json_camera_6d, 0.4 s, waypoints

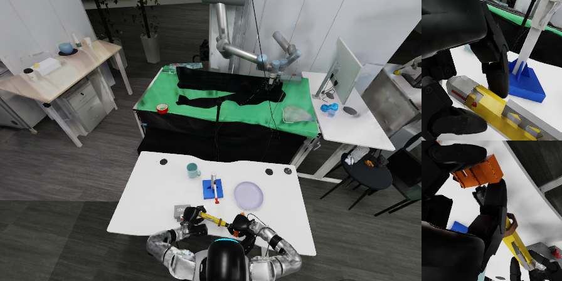R 137 512 994, -12 80 58, -94 -27 19, 23, tips -9 70 130, -8 102 129, -48 45 62. L -43 435 1059, 52 36 77, -29 93 -24, 27, tips 5 -71 131, 6 -103 130, -40 -46 63. Camera 1163, 2 -66 -75
{"right": {"position": [0.137, 0.512, 0.994], "rotation": [-0.309, 0.527, -0.792, -0.944, -0.273, 0.187], "gripper": 0.023, "thumb": [-0.009, 0.070, 0.130], "index": [-0.008, 0.102, 0.129], "middle": [-0.048, 0.045, 0.062]}, "left": {"position": [-0.043, 0.435, 1.059], "rotation": [0.804, 0.102, -0.585, -0.291, 0.926, -0.239], "gripper": 0.027, "thumb": [0.005, -0.071, 0.131], "index": [0.006, -0.103, 0.130], "middle": [-0.040, -0.046, 0.063]}}

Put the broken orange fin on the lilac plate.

{"right": {"position": [0.172, 0.488, 0.989], "rotation": [-0.387, 0.519, -0.762, -0.907, -0.361, 0.215], "gripper": 0.000, "thumb": [-0.009, 0.069, 0.130], "index": [-0.008, 0.102, 0.129], "middle": [-0.048, 0.045, 0.062]}, "left": {"position": [-0.043, 0.435, 1.059], "rotation": [0.805, 0.102, -0.585, -0.291, 0.926, -0.239], "gripper": 0.000, "thumb": [0.005, -0.072, 0.130], "index": [0.006, -0.104, 0.130], "middle": [-0.040, -0.046, 0.063]}}
